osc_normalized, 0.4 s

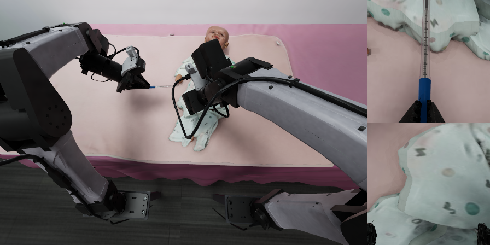R 331 -23 127, 36 26 -90, 49 -87 -5, 71. L 391 161 132, 5 -74 -67, -100 -8 1, 7. Camera 56 6 561, 41 3 -91, 4 -100 -1

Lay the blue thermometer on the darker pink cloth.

[0.208, 0.187, 0.130, 0.155, -0.169, 0.756, -0.37, 0.000, 0.000, 0.000, 0.000, 0.000, 0.000, 1.00]
